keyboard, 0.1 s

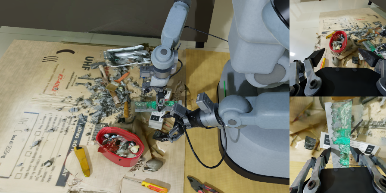R 69 1026 899, -1 100 1, -4 -1 100, 62. L 53 865 647, -78 59 20, 26 1 97, 101. Camera 1091, 0 73 68, 100 0 0

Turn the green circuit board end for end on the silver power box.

R> w1 e4 x41
